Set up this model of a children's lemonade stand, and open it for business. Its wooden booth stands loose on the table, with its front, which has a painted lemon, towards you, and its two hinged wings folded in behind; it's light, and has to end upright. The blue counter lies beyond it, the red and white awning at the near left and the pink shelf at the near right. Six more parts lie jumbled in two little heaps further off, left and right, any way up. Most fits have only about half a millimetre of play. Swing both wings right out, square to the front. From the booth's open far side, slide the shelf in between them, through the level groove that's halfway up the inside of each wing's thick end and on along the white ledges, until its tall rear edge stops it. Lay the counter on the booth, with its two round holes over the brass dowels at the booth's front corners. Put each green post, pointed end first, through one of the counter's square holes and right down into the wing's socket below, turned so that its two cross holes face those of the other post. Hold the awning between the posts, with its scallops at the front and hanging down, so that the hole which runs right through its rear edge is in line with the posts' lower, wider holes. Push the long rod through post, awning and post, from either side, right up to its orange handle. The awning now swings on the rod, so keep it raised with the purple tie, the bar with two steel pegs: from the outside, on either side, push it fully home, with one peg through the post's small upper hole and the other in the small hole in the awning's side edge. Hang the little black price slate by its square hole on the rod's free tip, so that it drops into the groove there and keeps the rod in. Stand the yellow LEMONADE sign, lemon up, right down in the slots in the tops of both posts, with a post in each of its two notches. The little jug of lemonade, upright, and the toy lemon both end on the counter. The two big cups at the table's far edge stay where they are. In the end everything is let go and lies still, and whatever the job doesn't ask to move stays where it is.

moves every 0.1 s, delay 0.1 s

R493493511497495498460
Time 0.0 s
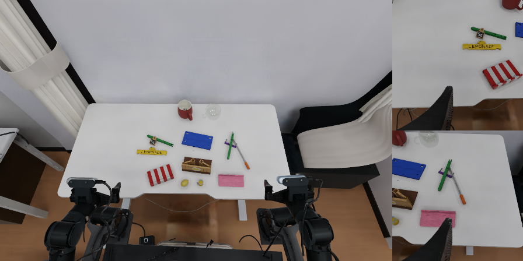C559 R573687309500563577600496504100 L418687308505566575600497496100

R486486522494490497460
R484483526494488497460
R480483531495487497464
R478486534494487496478
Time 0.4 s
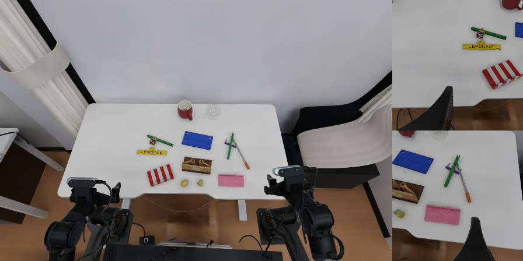C559 R568683316492571570598494517034 L418687308505566575600497496100

R479488535494488495492
R476492536494488496500
R474496536494488496500
R475499537495488496500
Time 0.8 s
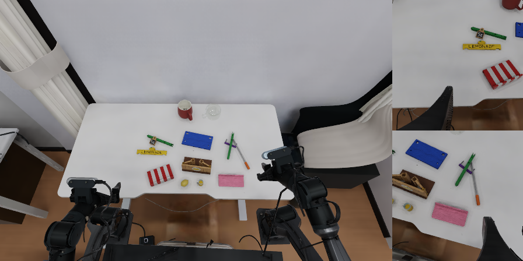C559 R560682327486578561595493531030 L418687308505566575600497496100

R474502537495488495500
R471505537495488496500
R470507535495489497500
R470511533496489497500
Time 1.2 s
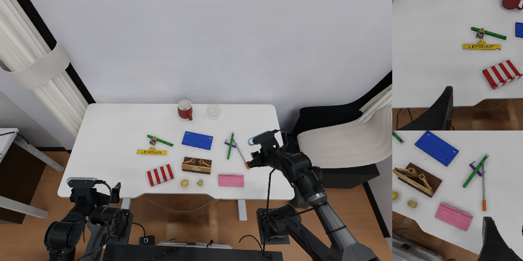C559 R553684337483583553591492542030 L418687308505566575600497496100

R469514531496490497500
R469516530496490497500
R469518528496490497500
R469521527496490497500
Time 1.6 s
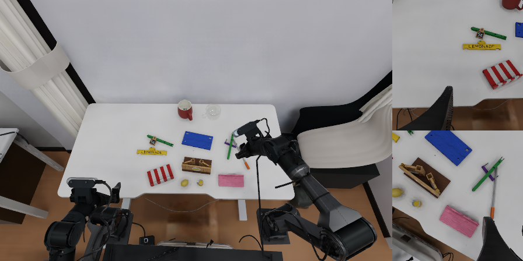C559 R544691346481588544585492552030 L418687308505566575600497496100

R469521525496490497500
R469524523496491498500
R469526521497491498500
R470527519497491498500
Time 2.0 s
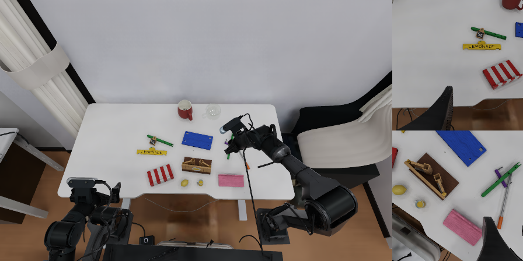C559 R535699353480591536579493560030 L418687308505566575600497496100

R471529517497492498500
R471530516497492497500
R472531515497492497500
R472532513497492498500
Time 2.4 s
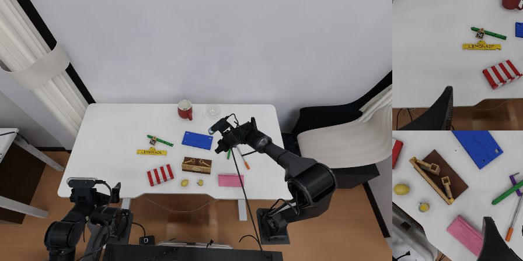C559 R526710357481594529574494567030 L418687308505566575600497496100

R473534511497492498500
R474534509497492498500
R475535507497492498500
R476536505498492498500
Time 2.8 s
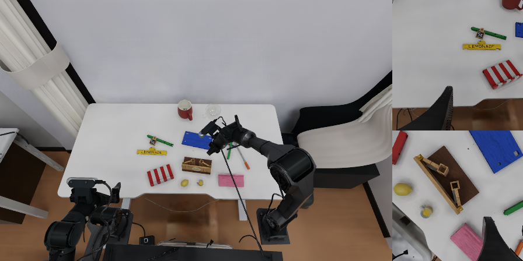C559 R517724359482596522567496574030 L418687308505566575600497496100

R476537504498493498500
R477538503498493498500
R478538502498493498500
R480536500498493498500
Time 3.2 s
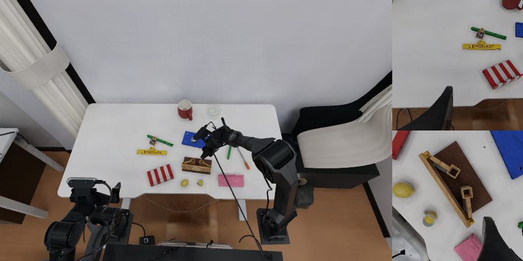C559 R511737359483597516561497579030 L418687308505566575600497496100

R486525501499495499500
R489521500499496499500
R490518500499496499500
R490518500499496499500
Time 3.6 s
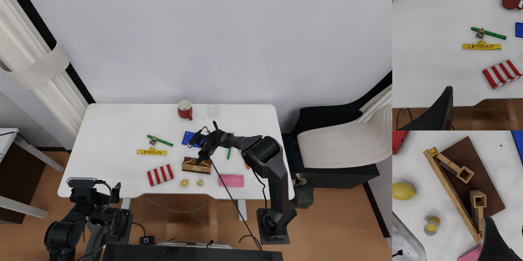C559 R508744359485598513558498582030 L418687308505566575600497496100

R491516499500497499500
R492513500
R493511501500498500500
R494510501
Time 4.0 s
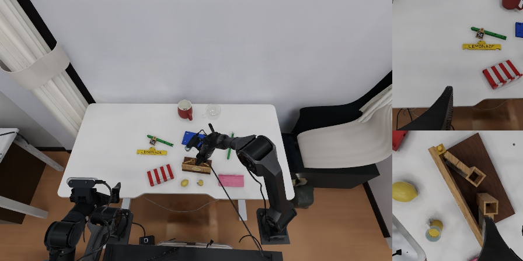C559 R506749358485598512556498583030 L418687308505566575600497496100

R495509501
R495509501500498500500
R494508501
R495505501
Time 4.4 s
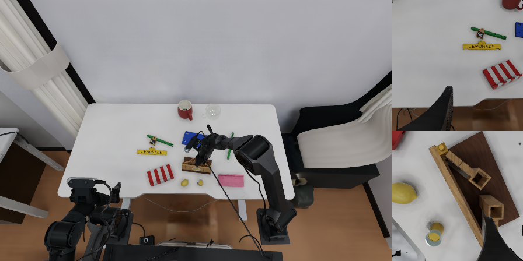C559 R506751357486598511555499583030 L418687308505566575600497496100

R496503501
R497501502
R497501502
R497501502
R497501502
R498501501
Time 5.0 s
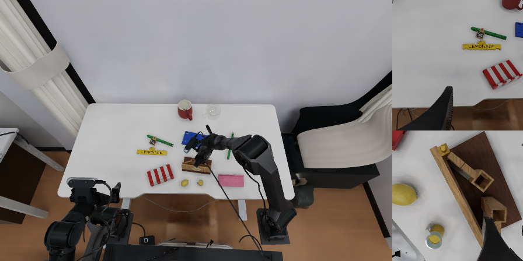C559 R505752358485598511555499584030 L418687308505566575600497496100

hold
hold
hold
hold
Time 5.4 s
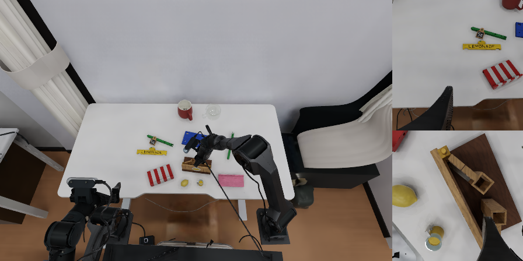C559 R505752358485598511554498584030 L418687308505566575600497496100

R503513500
R505526500499500499500
R504527500
R504522499
R502511501500501500490
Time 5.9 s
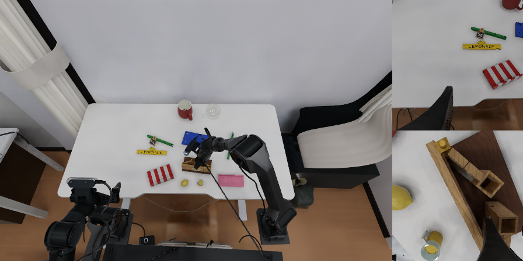C559 R505760357486598510554499584028 L418687308505566575600497496100

R501504502501501500490
R501501501
hold
R502500500
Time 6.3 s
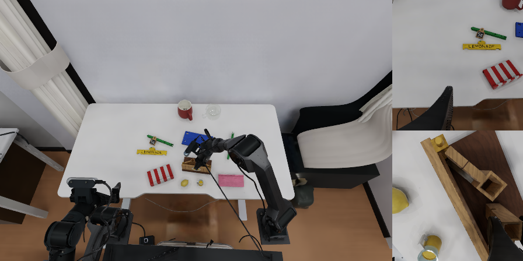C559 R505760358485598511554498584020 L418687308505566575600497496100

R503500500
R505500504500508500500
R506500506500516500500
R507500508500522500500
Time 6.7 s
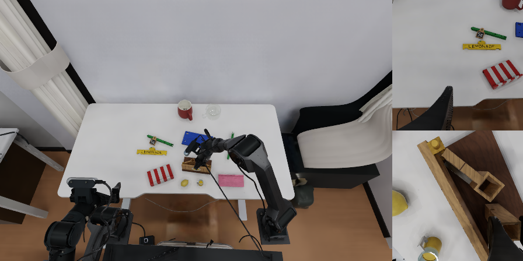C559 R506760359487598513562498578020 L418687308505566575600497496100

R508500508500524500500
R510500507499524500500
R512500507499524500500
R513501506499524499500
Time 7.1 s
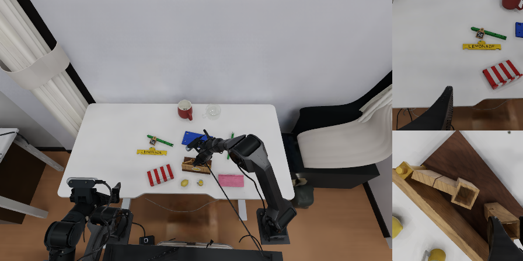C559 R507760361490598515579499562020 L418687308505566575600497496100

R513501506499524499500
R514500505499524499500
R515500503498524499500
R516500503498524499500
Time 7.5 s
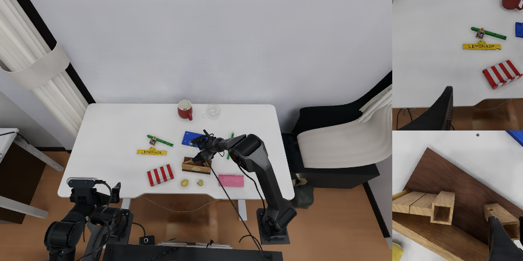C559 R510760363494598518593499536020 L418687308505566575600497496100

R516500502499524499500
R517500501499525498500
R517500500499525498500
R514500499498517498500
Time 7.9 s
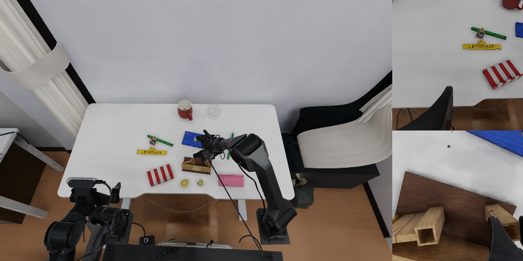C559 R513760364498598519600500510020 L418687308505566575600497496100

R514500498498515498500
R515500497498516498500
R514499497499515498500
R515499497499517498500
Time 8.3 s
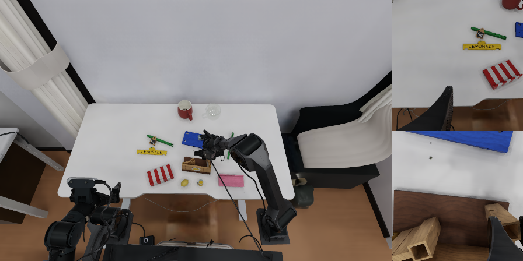C559 R515761364501598519600500495020 L418687308505566575600497496100

R516499497498518498500
R514498497498516498500
R512498497498510498500
R509498497499504498500
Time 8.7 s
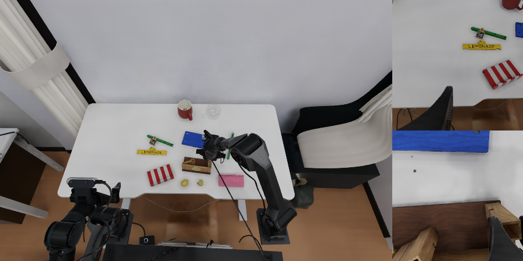C559 R518761364504598518598500479020 L418687308505566575600497496100

R507498498499502497500
R507498498
R506498498
R504498498
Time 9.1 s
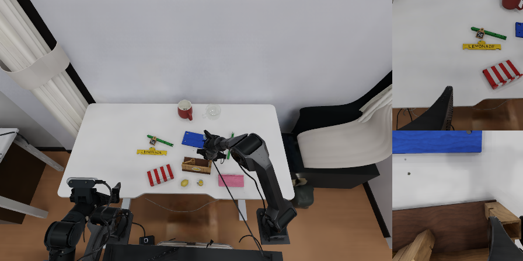C559 R519761364505598517598499478020 L418687308505566575600497496100

R503498499
R503498499
R502499499
hold
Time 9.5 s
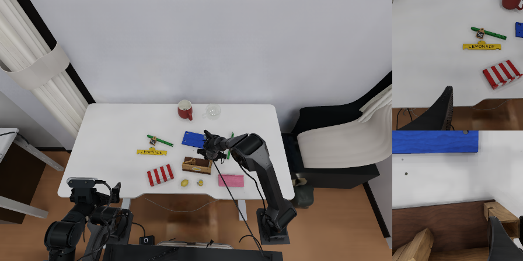C559 R519760364506598517597498478020 L418687308505566575600497496100

hold
hold
R501501500500500500510
R500501500500500500510
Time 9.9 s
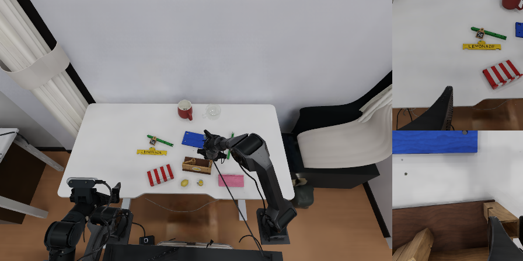C559 R519760363507598517597497478025 L418687308505566575600497496100

R498489500500499500505
R496478500
R500473498501492500500
R503474495501485499500
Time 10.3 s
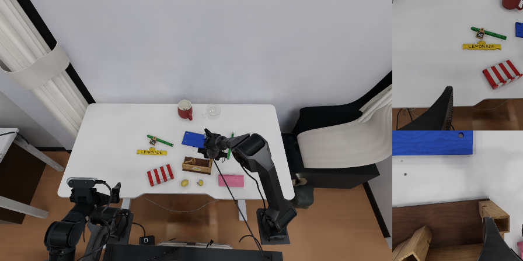C559 R520755364507598517598496479030 L418687308505566575600497496100

R505486493501479498500
R506495492502476498500
R506502493502476498500 L506492511497506502460
R505503496503476499500 L512483521494512505460
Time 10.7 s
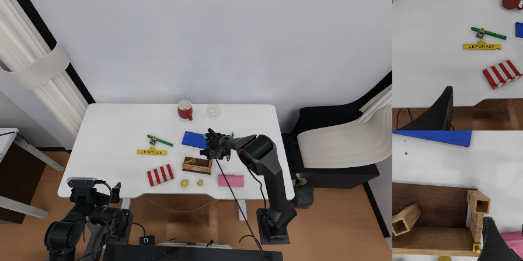C559 R524751359507598518600492502030 L418687308505567574600497496086

R501502500503482500500 L513481523495513505460
R500502500503482500493 L517480529496514505464
R501502499503481500493 L520482532495515505477
R500502499502483500500 L519484530496514504491
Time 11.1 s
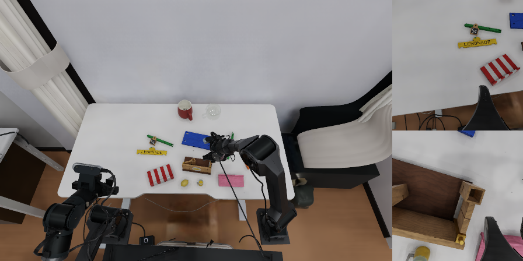C559 R527752357506598521597489524023 L423681317512574566598504478031

R500502498502483501500 L521487532496514504500
R500502498502482501500 L523490535495514504500
R500502498502482501500 L524492535495514504500
R501502499502482501500 L524496537496513504500
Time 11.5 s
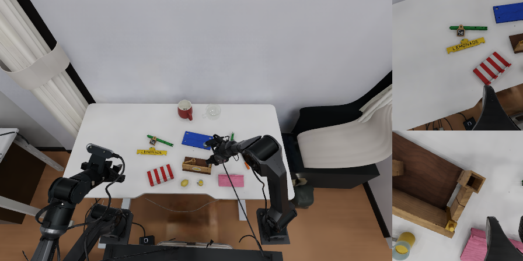C559 R529753356504598521592488538023 L430679325518579559593506464030

R501502498503482501500 L525499538496512504500
R501502498503482501500 L528501538496514504500
R499502499502484501500 L531504536496514503500
R498501500502486501500 L533507535496514503500
